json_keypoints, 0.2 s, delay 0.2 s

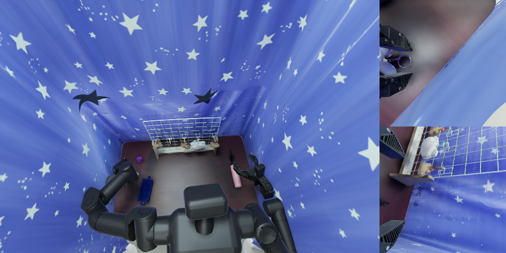R 371 -276 255, 87 35 -34, 37 -93 0, 108. L 303 519 24, -17 20 -96, 73 68 1, 43. Camera 7 35 1316, 49 0 -87, -5 -100 -2
{"right": {"points": [266.5, -318.5, 296.1, 347.2, -217.0, 255.1, 395.0, -335.7, 255.0]}, "left": {"points": [324.2, 495.2, 140.1, 326.4, 540.9, 24.7, 279.9, 497.7, 24.2]}}

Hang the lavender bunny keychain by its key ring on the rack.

{"right": {"points": [266.5, -318.3, 296.1, 347.1, -216.7, 255.1, 395.0, -335.5, 254.9]}, "left": {"points": [323.4, 495.5, 132.6, 327.6, 538.6, 16.3, 281.2, 495.3, 15.9]}}
